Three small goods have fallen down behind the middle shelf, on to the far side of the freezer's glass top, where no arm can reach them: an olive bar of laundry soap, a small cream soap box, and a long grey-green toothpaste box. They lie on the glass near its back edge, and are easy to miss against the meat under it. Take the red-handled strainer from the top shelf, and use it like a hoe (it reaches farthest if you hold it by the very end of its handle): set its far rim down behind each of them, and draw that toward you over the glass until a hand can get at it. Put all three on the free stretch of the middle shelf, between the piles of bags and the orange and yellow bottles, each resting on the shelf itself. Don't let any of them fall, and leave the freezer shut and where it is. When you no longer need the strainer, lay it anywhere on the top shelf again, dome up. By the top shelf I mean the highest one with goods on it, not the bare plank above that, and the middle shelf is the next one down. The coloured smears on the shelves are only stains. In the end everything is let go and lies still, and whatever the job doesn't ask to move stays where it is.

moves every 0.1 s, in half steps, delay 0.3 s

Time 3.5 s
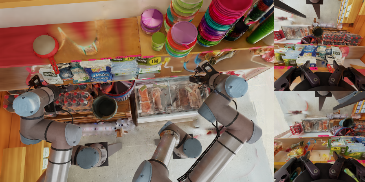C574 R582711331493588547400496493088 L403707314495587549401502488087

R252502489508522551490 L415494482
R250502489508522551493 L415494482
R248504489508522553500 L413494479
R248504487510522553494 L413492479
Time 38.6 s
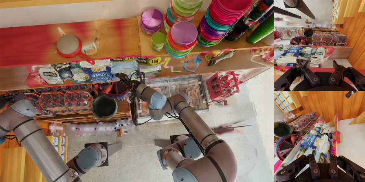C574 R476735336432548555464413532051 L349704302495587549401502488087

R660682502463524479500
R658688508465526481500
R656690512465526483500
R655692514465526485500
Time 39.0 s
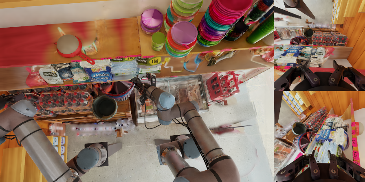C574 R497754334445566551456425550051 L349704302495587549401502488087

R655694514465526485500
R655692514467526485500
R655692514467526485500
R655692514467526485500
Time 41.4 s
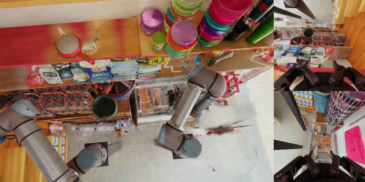C574 R576905344467594508483486597067 L349704302495587549401502488087

R520742498482506521508
R518742497484506521510
R518742497484506521508
R518736497487506519509
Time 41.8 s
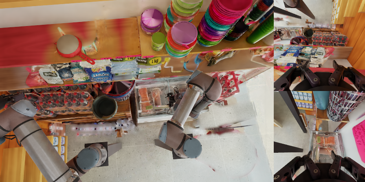C574 R578934344460591503486491599076 L349704302495587549401502488087

R516732497487506519507
R512718495489504515505
R508708495491504511500
R504674494495502508500
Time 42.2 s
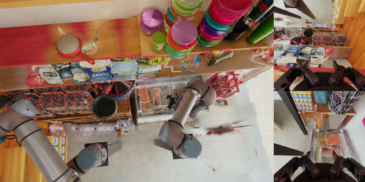C574 R581963344452588498489496599084 L349704302495587549401502488087

R500644496
R498598496
R498560496
R498532496
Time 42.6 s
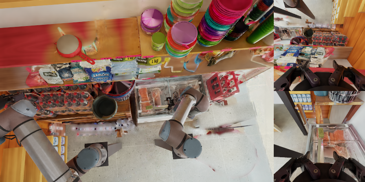C574 R582988344448585495491500600088 L349704302495587549401502488087

R500516498
R500508498
hold
hold
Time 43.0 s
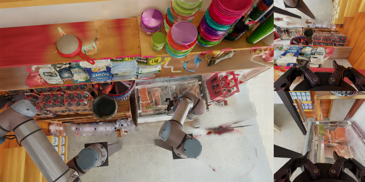C574 R582998344447585495491500600088 L349704302495587549401502488087

hold
hold
hold
hold
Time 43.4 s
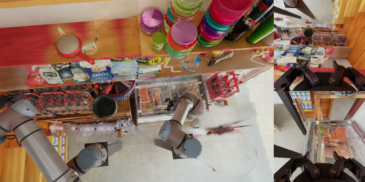C574 R582999344447585495491500600088 L349704302495587549401502488087

R492516499
R484536499
R476562500
R468582500
R468588500
R470586500
R476574498
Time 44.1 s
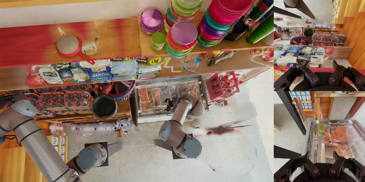C574 R581999344447585495491500600088 L349704302495587549401502488087

R482560499
R488540499
R492524499
R494512500500500500460
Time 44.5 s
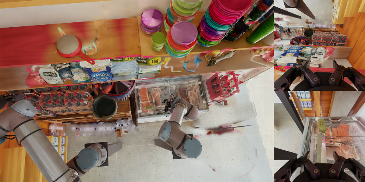C574 R578999343447585495491500600088 L349704302495587549401502488087

R496504500500500500460
R498500500500500500460
R498496502
R500496502500500500460
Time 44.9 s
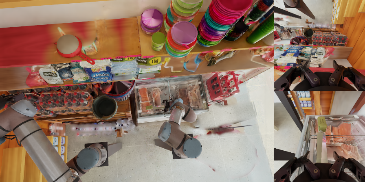C574 R576999343447585495491500600088 L349704302495587549401502488087

R500496502500500498460
R500498502500500498460
R500498502500500498460
R502498502500500500460
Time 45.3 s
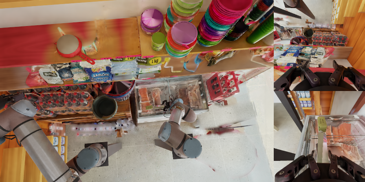C574 R576999343447585495491500600055 L349704302495587549401502488087

hold
hold
hold
hold
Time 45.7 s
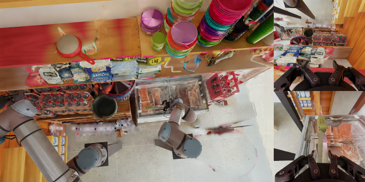C574 R576999343447585495491500600055 L349704302495587549401502488087

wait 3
R500478500
R500454500
R502412500
R504378500500502498490
R510338499500508498490
R514310497500516498490
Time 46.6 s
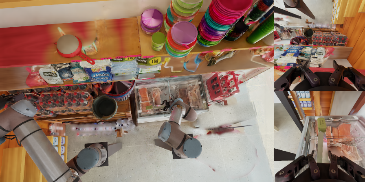C574 R576999343447585495491500600055 L349704302495587549401502488087

R520288496500522500490
R524272496500526500490
R526264496500530500490
R528260496500530500490
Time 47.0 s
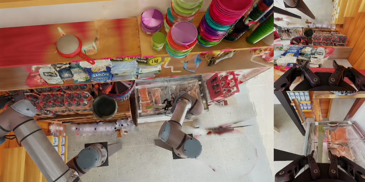C574 R578997344447585497494500600055 L349704302495587549401502488087

R528258496500532500490
R529258494500532500490
R529258494500532500490
R529258494500532500490
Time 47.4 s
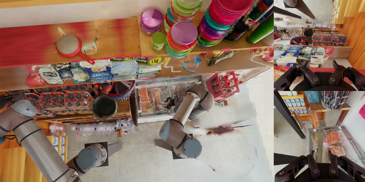C574 R581969344447585503506500600055 L349704302495587549401502488087

R530258496500532500490
R530258496500532500490
R528260496498532500490
R529260494498532500490
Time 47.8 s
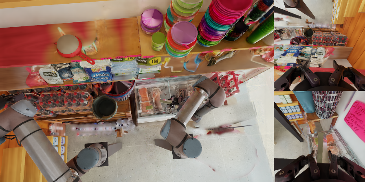C574 R585940343448585510519500598055 L349704302495587549401502488087

R527260494500530500490
R525260494500530500490
R523260494500528500490
R521260494500528500490
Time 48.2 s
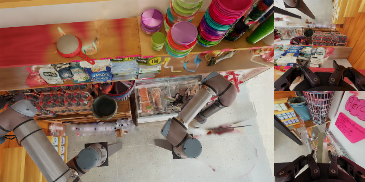C574 R589911343450585517532500595055 L349704302495587549401502488087

R517260493500526500490
R515260493500524500490
R511260493500524500490
R509262493500522500490
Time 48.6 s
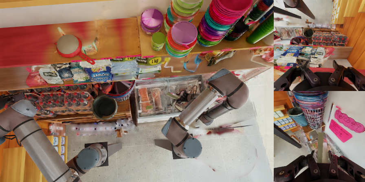C574 R592882343452585523543500590055 L349704302495587549401502488087

R505262492500520500490
R503262490500520500490
R501262492500518500490
R499262492498518500490
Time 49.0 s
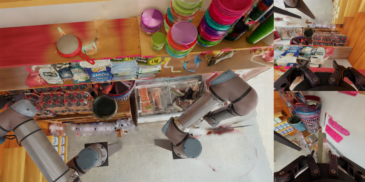C574 R594853343455585528552500586055 L349704302495587549401502488087

R496278504498522500490
R493294514498526500490
R491334543500538500490
R489368567500548500490
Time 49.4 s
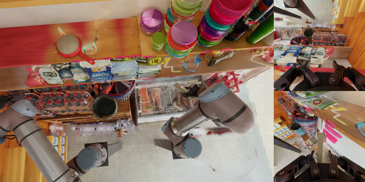C574 R595824343457585531558500581055 L349704302495587549401502488087

R486416603500562500490
R486452629500572500490
R487482651502580500490
R484500665502586500490
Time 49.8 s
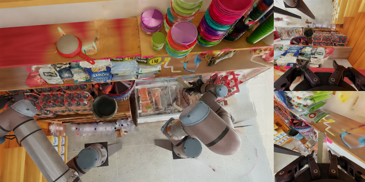C574 R595803347462585536570500572055 L349704302495587549401502488087

R483512673502586500490
R481518677502584500490
R480526681504570502490
R478532685504556500490
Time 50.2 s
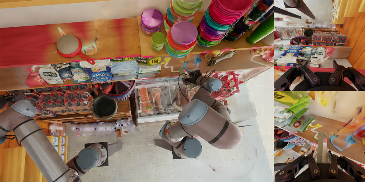C574 R593799364476586546589500546055 L349704302495587549401502488087

R479538669504536500490
R480544653502522500490
R484546611500512500490
R488548573
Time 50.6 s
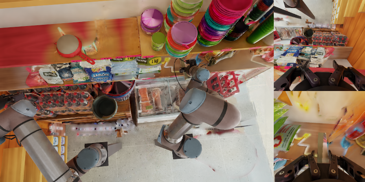C574 R592802386491585551598500517055 L349704302495587549401502488087

R493544542
R495538520
R497526510
R498518504
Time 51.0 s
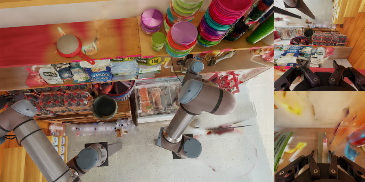C574 R590807400494585552599500510055 L349704302495587549401502488087

R498510502
R498506502
hold
hold
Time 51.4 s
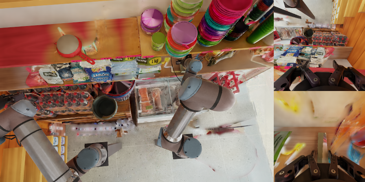C574 R590810402495585552600500510055 L349704302495587549401502488087

hold
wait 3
R500500498500500500518
R500498498500500500518
R501496492500500500518
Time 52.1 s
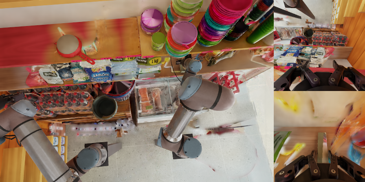C574 R589811402495585552600500510055 L349704302495587549401502488087

R501492486500500500518
R503478454500500500518
R508464426
R513458387
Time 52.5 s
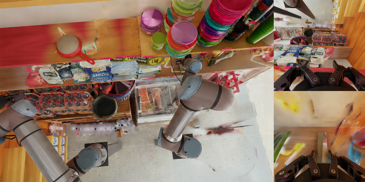C574 R589811402495585552600500510063 L349704302495587549401502488087

R517458357
R519466323
R521476299
R518494293500496500500
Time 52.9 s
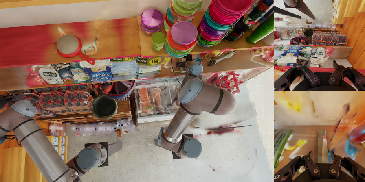C574 R590808394495585552600500510073 L349704302495587549401502488087

R512510292500494500500
R500546317500484500500
R490576343500478500500
R473620384500466498500
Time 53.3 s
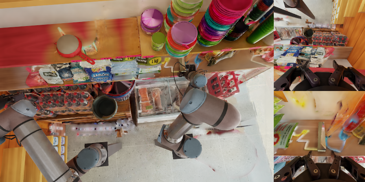C574 R593805372495585552599500510073 L349704302495587549401502488087

R460656417500458498500
R450684444498450498506
R445704460498444498506
R440716469498442498508
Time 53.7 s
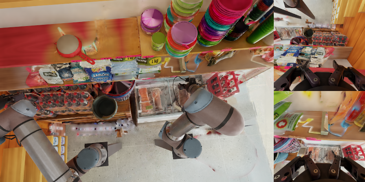C574 R592814353490585551598500519073 L349704302495587549401502488087

R438722475498440498508
R437726479498440496507
R435728479498440496500
R433730481498438496505
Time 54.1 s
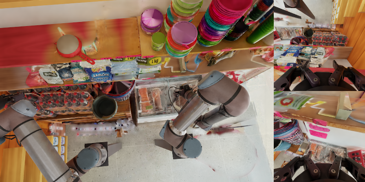C574 R586837347480586547592499540078 L349704302495587549401502488087

R433730481498438496500
R433730483498438498500
R433730483498438498500
R431730485498438498500
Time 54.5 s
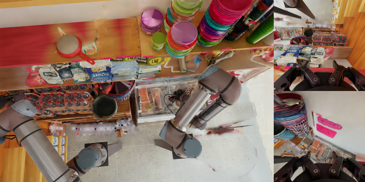C574 R579865345471587540579498562083 L349704302495587549401502488087

R429728487498438498500
R429728489498438498500
R427726490498438498500
R427726490496438496500
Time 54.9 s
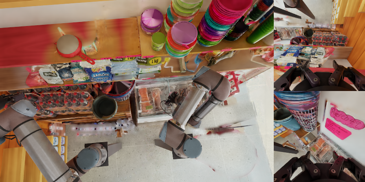C574 R571893343463588530560498580085 L349704302495587549401502488087

R426726492496438496500
R424726494496438496500
R424726494498436496500
R424724496498436498500
